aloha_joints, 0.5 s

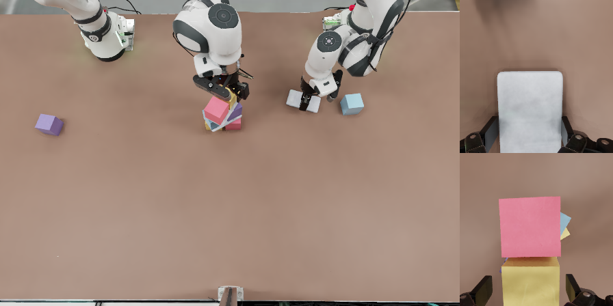R joints 41 20 16 -109 -8 129 92, 337 -1 179, 0 1 -100, -50 -87 -1, 86. L joints -30 11 -6 -163 17 174 -125, 267 303 5, 0 0 -100, 95 -32 0, 74. Camera 856 27 1053, -33 -2 -94, 0 100 -2
[-0.523, 0.186, -0.110, -2.841, 0.296, 3.030, -2.180, 0.86, 0.723, 0.341, 0.288, -1.904, -0.140, 2.247, 1.614, 1.00]

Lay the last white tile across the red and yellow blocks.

[-0.496, 0.154, -0.143, -2.853, 0.267, 3.010, -2.156, 0.38, 0.661, 0.172, 0.299, -2.006, -0.077, 2.180, 1.524, 1.00]
